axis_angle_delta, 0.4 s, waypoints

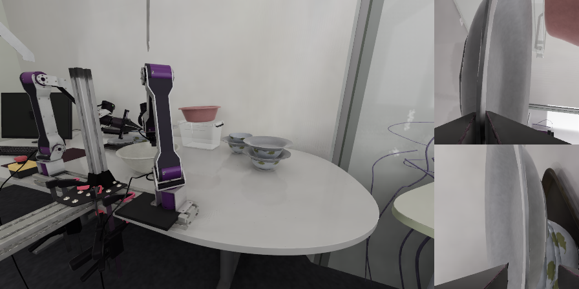R 345 48 174, 78 55 -28, -23 -16 -96, 29. L 384 193 171, 60 -73 -32, 21 -24 95, 3. Camera -372 -583 348, 90 36 -27, 37 -93 0

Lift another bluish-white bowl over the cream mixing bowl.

right position: -0.9 -5.1 1.1; rotation: 0.10 -0.45 -0.89 0.8; gripper: 3.0
left position: 1.1 5.5 -0.6; rotation: -0.03 -0.01 1.00 12.6; gripper: 0.0
